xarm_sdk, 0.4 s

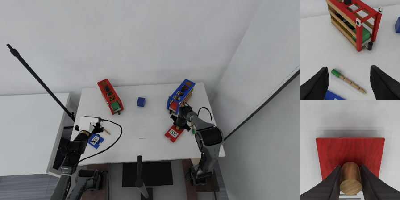R 289 -223 42, 1 5 -100, -69 -72 -5, 22. L 257 276 226, 82 -4 -57, -10 -99 -7, 50. Camera -150 -37 1032, 56 -1 -83, -4 -100 -2
right.set_servo_cartesian([288.8, -223.4, 41.7, -177.3, 1.5, -43.8])
right.set_gripper_position(208)
left.set_servo_cartesian([257.3, 276.2, 225.7, -173.4, -55.0, -10.9])
left.set_gripper_position(480)

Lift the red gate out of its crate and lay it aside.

right.set_servo_cartesian([275.4, -218.3, 20.8, -180.3, 5.7, -44.5])
right.set_gripper_position(102)
left.set_servo_cartesian([257.2, 276.4, 225.6, -173.4, -55.0, -10.9])
left.set_gripper_position(483)
